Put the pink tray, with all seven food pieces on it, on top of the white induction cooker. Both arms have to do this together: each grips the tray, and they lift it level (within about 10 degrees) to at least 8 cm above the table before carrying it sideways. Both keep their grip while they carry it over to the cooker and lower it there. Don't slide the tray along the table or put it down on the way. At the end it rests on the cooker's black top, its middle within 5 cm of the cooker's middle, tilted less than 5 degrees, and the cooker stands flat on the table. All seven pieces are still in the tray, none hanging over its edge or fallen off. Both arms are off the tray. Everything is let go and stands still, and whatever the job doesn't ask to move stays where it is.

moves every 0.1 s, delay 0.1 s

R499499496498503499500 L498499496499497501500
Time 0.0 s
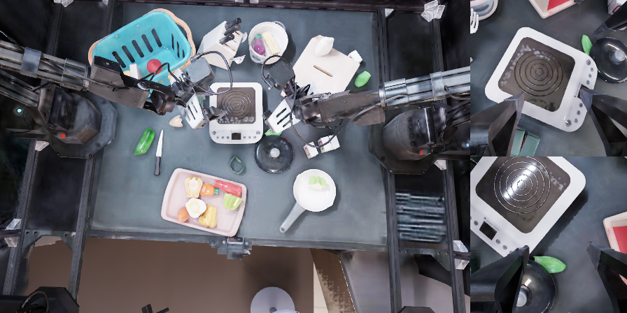C579 R525694324463586536575504566062 L487689321571569515539480410062

R497499491497507499500 L495499493498494503500
R493496479494512499494 L490496483495490505494
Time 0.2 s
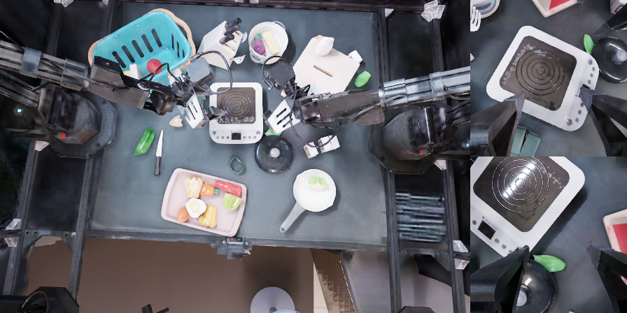C579 R525695324465587536577504564062 L486689322570570517541480411062

R488492467492514499494 L489491473493487506494
R485490460492514499494 L487488465494488505494
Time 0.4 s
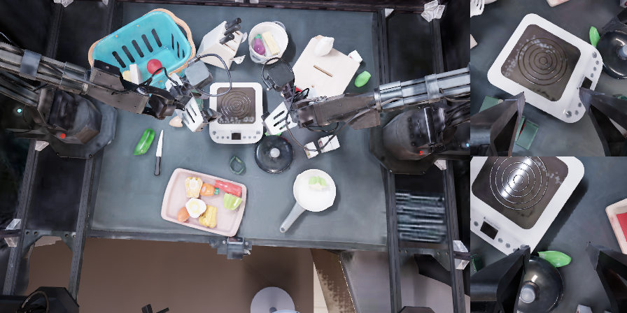C579 R525695320469588535582506557059 L483690319565574519548480415059

R485490458493513498500 L486487463494489504500
R487491460494511498500 L486486464495490503500
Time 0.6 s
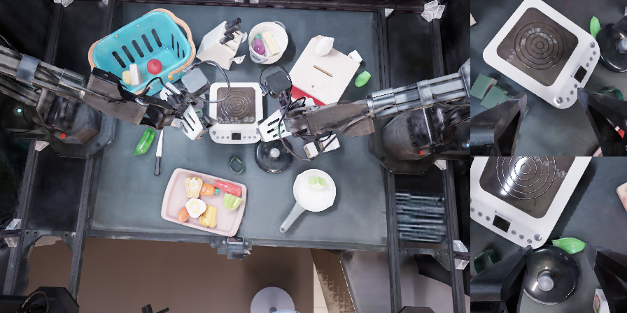C579 R523694314474590534587507548055 L480689313559578521556480419055

R486490459494510499500 L487487465495490503500
R486491459494511499500 L486488464495490503500
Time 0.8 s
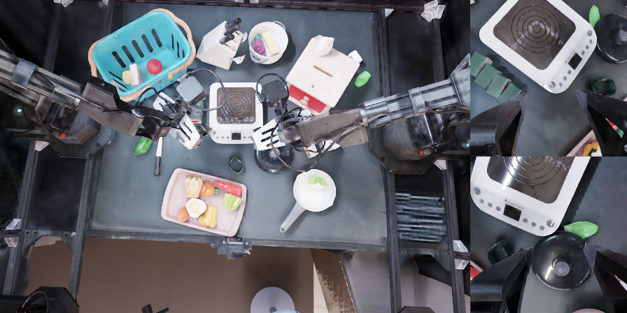C579 R521693307478592532591507542055 L477688307555580523561480424055

R486491459494511499500 L484490464495490503500
R490492470496507499500 L491492474497494501500
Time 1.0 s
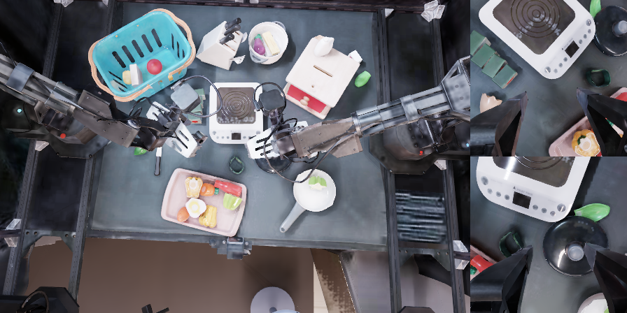C579 R519692300481593530594508534055 L474687301551582524567479429055

R490492471496507499494 L491494475497494502493
R488492467495509500493 L489494471496492503493
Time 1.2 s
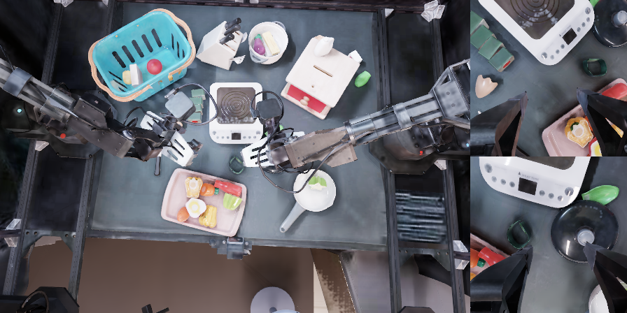C579 R518692295484594529595507529053 L471687296549584524570479432053

R486491459494510500500 L485494465495491504500
R491491471496506500500 L490495474497494503500
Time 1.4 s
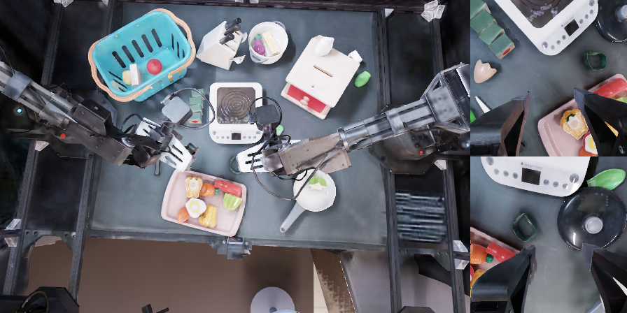C579 R516692289487595527597507522049 L469686292545586525575480437048

R490492470496507500500 L490497475497494502500
R488492467495509499500 L488497471496492502500
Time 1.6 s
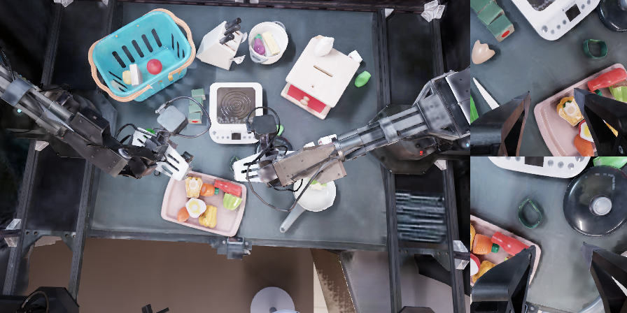C579 R514691284489596525598507518048 L466686287542587525578480440048

R488492457494510499500 L484497463495491504500
R491492469496506500500 L490497474497494503500
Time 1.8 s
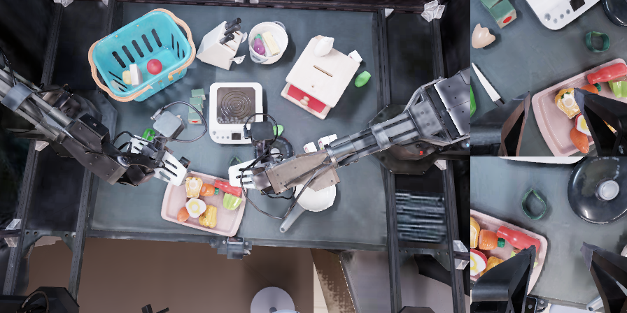C579 R512691278492597523599506511048 L464687282538589525581481445048

R492494469496506500494 L490499475497494503494
R488494466494509500494 L488501471496492503494
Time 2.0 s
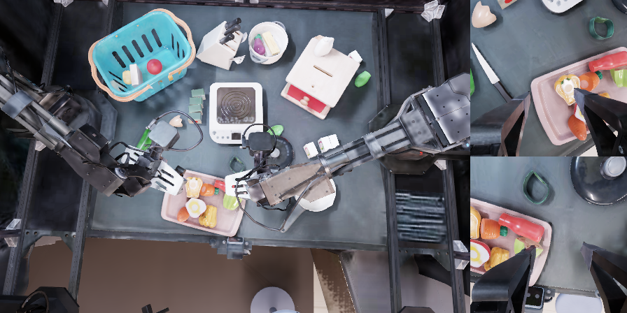C579 R511691273494597521600505506047 L461687278534590525584483448047

R488495459493511500500 L484503465495491504500
R492493470495507500500 L490500474496494502500
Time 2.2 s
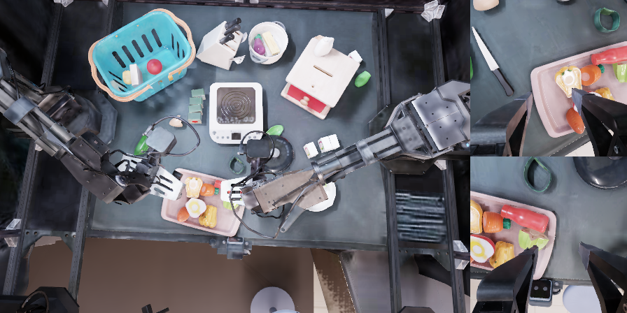C579 R509692267496598519600504499043 L459688273530592525587484454043

R492495471495506500500 L491503476496493502500
R491497472495509500500 L491506477496492503500
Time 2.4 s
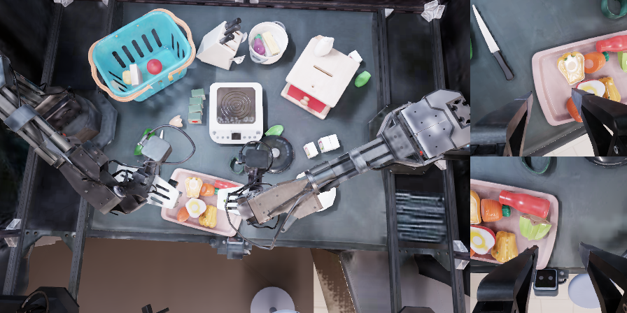C579 R508692262498599516600503494043 L457689269527593524589485457043

R491498471495509500500 L490507476496492503500
R494496474495506501500 L492505481497494502500
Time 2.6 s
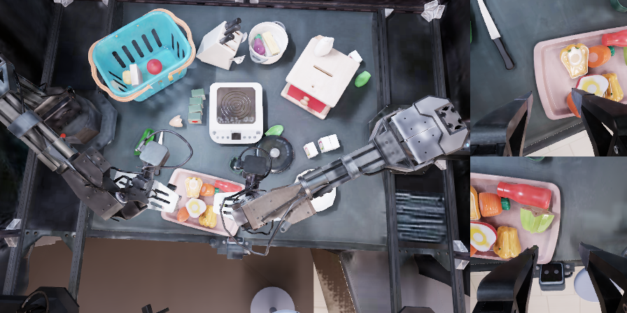C579 R506694258500599514599502488043 L455691265523594524592487463043

R495497480495506500500 L495505485496494502500
R496497484495507500500 L498506488496493502500
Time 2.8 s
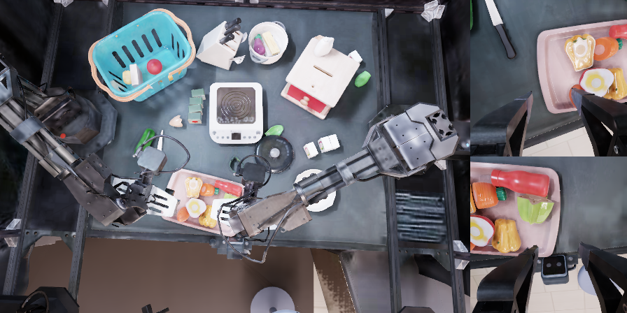C579 R506695254501599511599501483043 L453693263521595523593488466043

R496499486495507500500 L499506491496493502500
R496496488496506501500 L499504493497494502500
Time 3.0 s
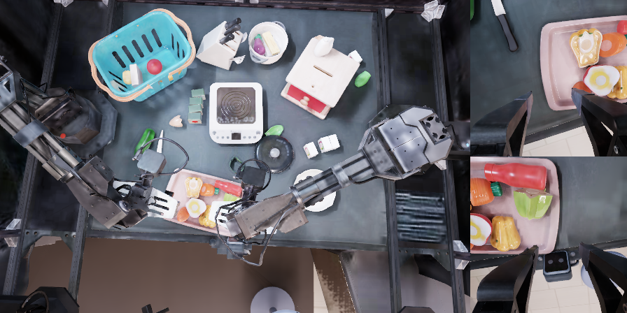C579 R505696251502600509598500479043 L452695261518596522595490470043

R496496490496505501500 L501503493497495501500
R496495491497504502500 L502501495497495500500
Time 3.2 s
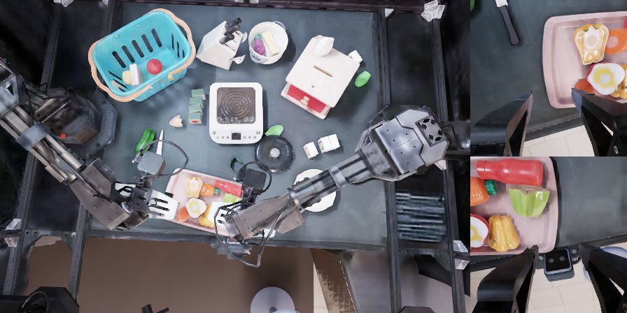C579 R505697250504600507597498475043 L452696260515597521596491472043

R496495493496505501500 L503501497497494501500
R497496493495506501500 L503502498497493502500
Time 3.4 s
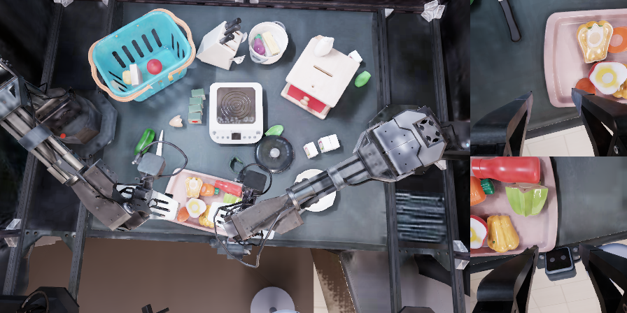C579 R505698249504600506596498472043 L451697259514597520596492475043

R497495495495505501500 L503502499497493502500
R498495497497503501500 L503499498498496500500
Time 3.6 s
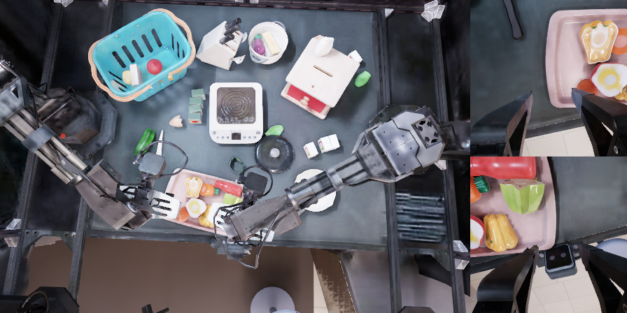C579 R505699247504600503595497469043 L451698259511597520597493478043

R498494501 L504497498
R499494501 L503497498
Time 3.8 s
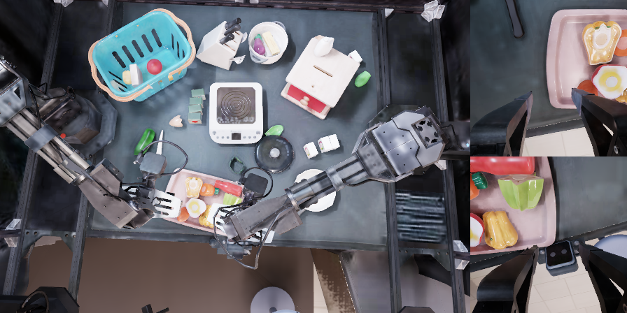C579 R505699247504600502595497467043 L451699259510598519598494480043

R498493501 L504496498
R499494502 L504496499
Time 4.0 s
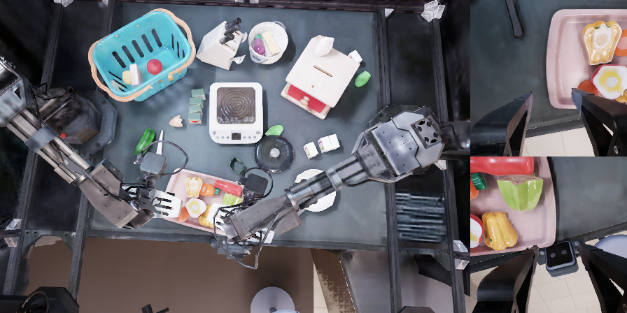C579 R505699247504600502594497467043 L452699259510598519598494480043

R497492502 L503495498
R498492503 L503496499
R499494502 L504496499
R498494502 L503495498
R498492502 L504495498
R498493503 L504496499
R498492502 L503496499
R498492502 L503496498
R499493502 L503496499
R498492502 L503495498
R499492501 L504496499
R498492502 L503496498
R498491502 L503496499
R499492502 L503495499
R498492502 L503495499
R498492503 L504495498
R499492502 L504495499
R498492502 L503495499
R499492501 L504495498
R498492502 L503496499
R498498501 L502502499
R499507501 L501509501
R499518500 L499521502
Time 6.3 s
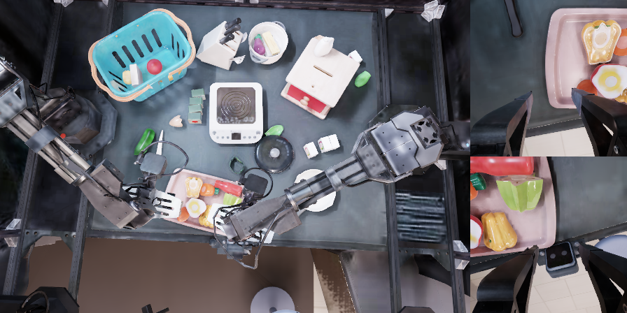C579 R505700247504600502594497467043 L452699259510598518598493480043

R500527500 L498529504
R500527499 L498531504
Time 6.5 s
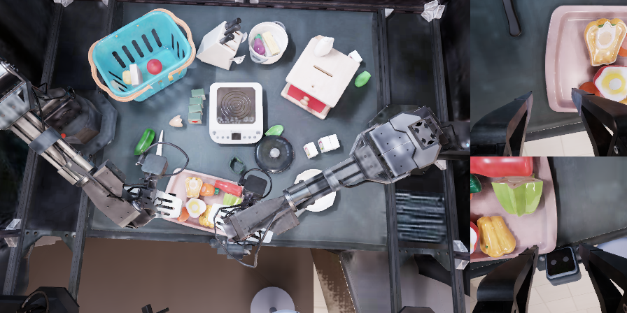C579 R504705247504600502594497467043 L452704259511598518598493480043

R500524500 L498528503
R499517500 L500521502
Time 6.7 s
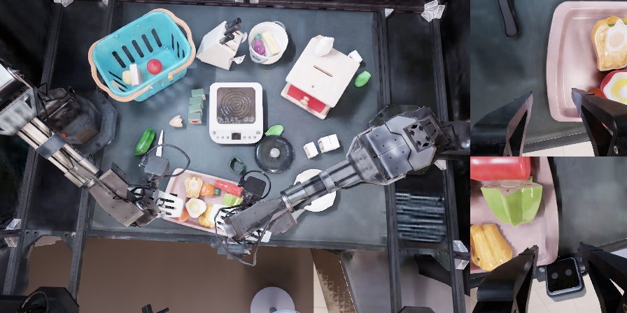C579 R504711246504600502594497467043 L451709259511598518598493480043

R499513500 L499517502
R499508500 L501512503
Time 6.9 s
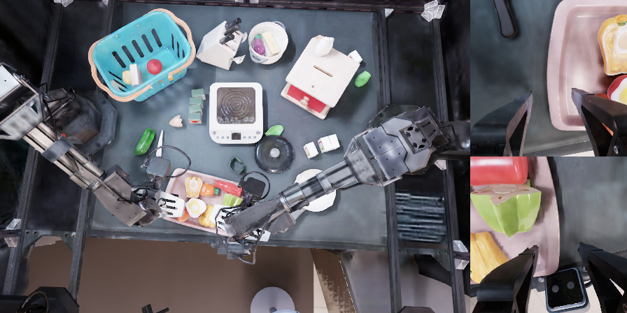C579 R505715246504600502594497467043 L451713259511598518598493480043

R499506501 L499510502
R500506501500500500460 L499506503501499500460
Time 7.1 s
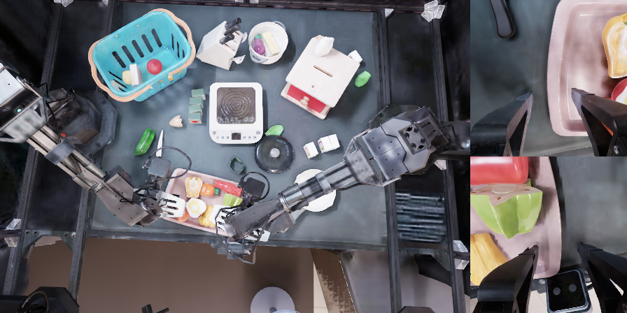C579 R504715246503600501594498467042 L452715259511598518598492480042

R502504501500500500460 L499505503501499500460
R506506501501499498473 L496505504501499502473
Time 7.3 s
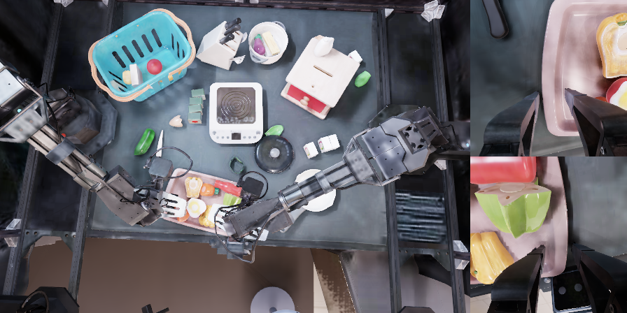C579 R502715247501600501594499466022 L453715259513598517598491480022

R507504500501499497484 L497504503501499501484
R505501500500499498484 L496504503501499501484
